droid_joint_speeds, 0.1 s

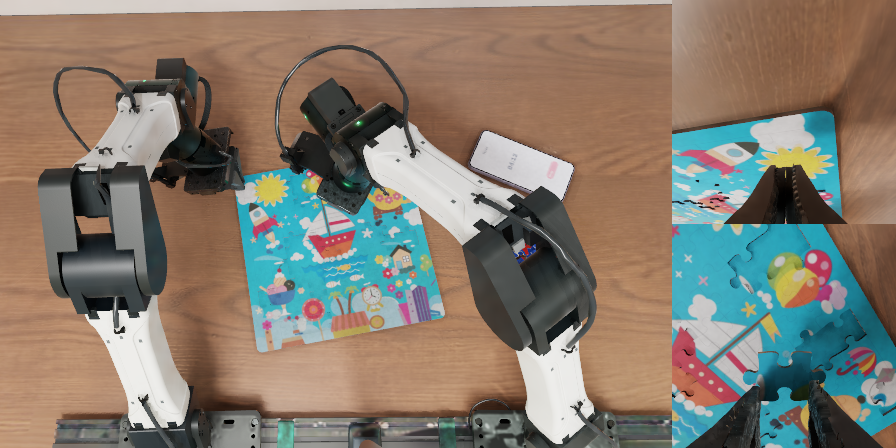R joints 37 125 97 -51 -2 -27, 369 30 72, 14 13 -98, 89 -45 7, 25. L joints 1 125 89 -57 21 -84, 393 205 45, -4 -35 -93, 100 -8 -1, 0. Camera 27 30 890, 33 1 -95, 0 -100 -2

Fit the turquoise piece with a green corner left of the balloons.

[0.05, 0.33, 0.50, -0.19, -0.12, -0.65, 0.78, 0.00, 0.00, 0.00, 0.00, 0.00, 0.00, 1.00]
